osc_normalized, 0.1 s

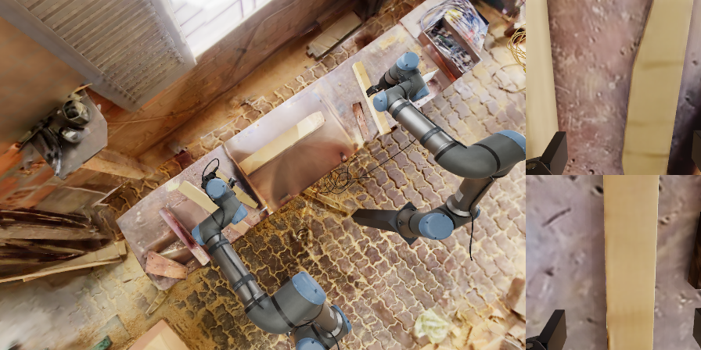R 618 -714 78, 0 0 -100, 38 92 0, 88. L 752 207 88, -1 0 -100, 21 -98 0, 87. Camera 588 119 1370, 8 -8 -99, -67 -74 0

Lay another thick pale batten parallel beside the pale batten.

[0.000, 0.000, 0.000, 0.000, 0.000, 0.000, -1.00, -0.002, 0.031, 0.003, 0.000, 0.000, 0.000, -0.99]
